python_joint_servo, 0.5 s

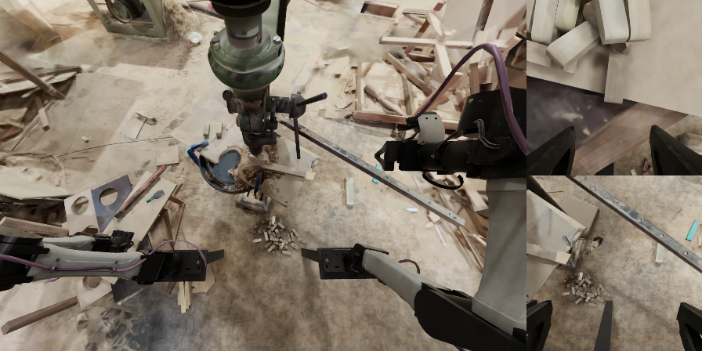R joints -13 74 90 -80 -6 -11, 271 -353 300, 45 1 -89, -1 -100 -1, 90. L joints 77 126 35 16 -1 -4, 65 599 -129, 5 26 -96, 99 -16 1, 53. Camera 64 3 720, 35 -1 -94, -1 -100 1
right.servo_j([-0.225, 1.299, 1.572, -1.389, -0.110, -0.187])
right.gripper.move(0.090)
left.servo_j([1.344, 2.195, 0.612, 0.284, -0.011, -0.066])
left.gripper.move(0.053)

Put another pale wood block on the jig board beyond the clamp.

left.servo_j([1.375, 2.276, 0.582, 0.460, 0.030, 0.097])
left.gripper.move(0.054)
